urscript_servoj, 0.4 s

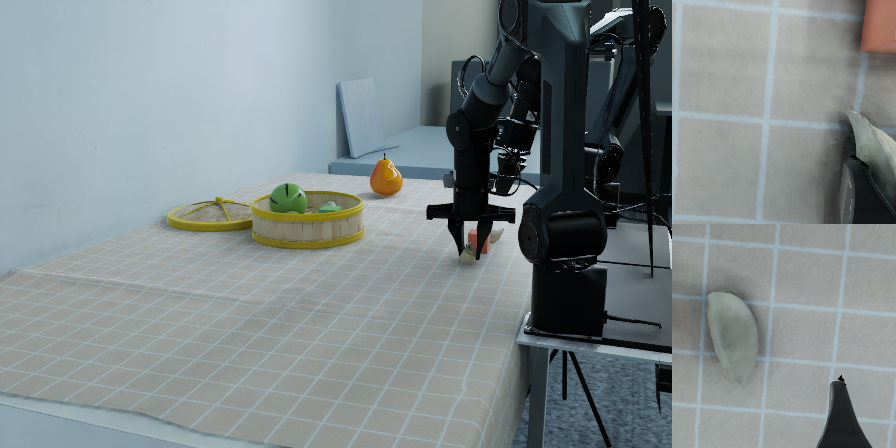R joints 49 63 -33 -12 53 47, 155 -185 92, 24 3 -97, 15 -99 1, 41. L joints -52 96 -45 -14 32 42, 169 39 20, 2 -24 -97, -99 -12 1, 20. Camera -70 1241 368, 36 -90 -24, -93 -37 -1
servoj([0.8602, 1.1062, -0.5775, -0.2057, 0.9246, 0.8140]) # right
rq_move(150) # right
servoj([-0.9087, 1.6757, -0.7892, -0.2455, 0.5544, 0.7248]) # left
rq_move(203) # left

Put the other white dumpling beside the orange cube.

rq_move(148) # right
servoj([-0.9097, 1.6790, -0.7930, -0.2452, 0.5541, 0.7247]) # left
rq_move(152) # left
